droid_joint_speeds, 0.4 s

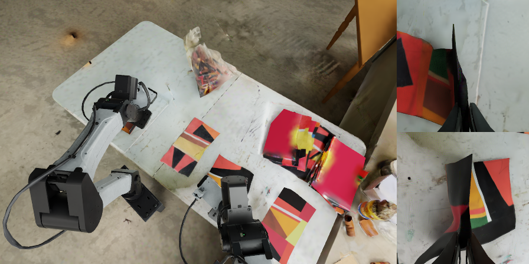R joints 49 68 46 -41 -2 -46, 182 -15 124, 28 37 -89, 95 3 32, 9. L joints 37 64 42 -41 -3 25, 206 394 112, 33 31 -89, 26 -94 -23, 9. Camera 63 -25 787, 31 29 -90, 68 -74 0

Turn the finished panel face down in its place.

[0.06, -0.03, -0.12, 0.10, 0.03, 0.06, 0.93, -0.09, -0.04, -0.07, 0.03, -0.04, -0.06, 0.93]
